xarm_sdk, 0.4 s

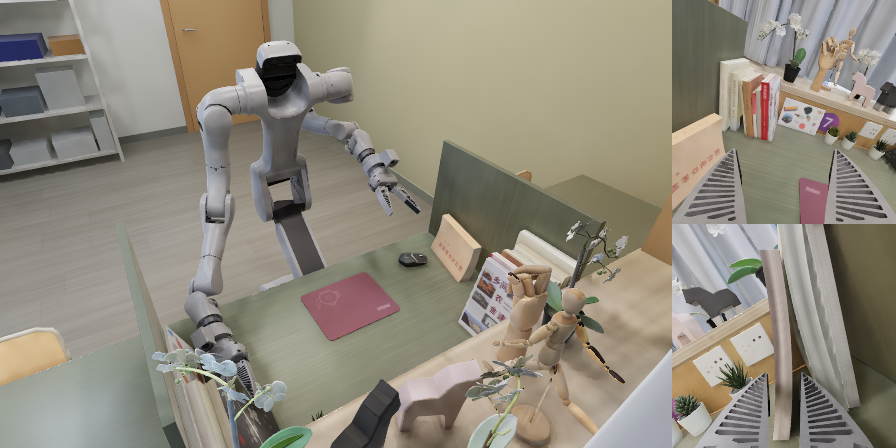R 523 -398 76, 100 6 -8, 1 -87 -49, 39. L 220 251 239, 93 -2 -36, 9 -95 30, 119. Base. Camera 1090 -470 948, -73 39 -56, 47 88 0
right.set_servo_cartesian([523.0, -398.5, 76.0, -99.0, -60.0, -78.7])
right.set_gripper_position(279)
left.set_servo_cartesian([220.4, 251.1, 239.5, 139.9, -62.0, 42.2])
left.set_gripper_position(843)
base.move(0.0, 0.0, 0.0)

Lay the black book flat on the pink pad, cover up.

right.set_servo_cartesian([543.5, -396.8, 76.4, -98.9, -60.3, -79.0])
right.set_gripper_position(0)
left.set_servo_cartesian([220.4, 251.0, 239.5, 140.0, -62.0, 42.1])
base.move(-0.1, 0.0, 0.0)
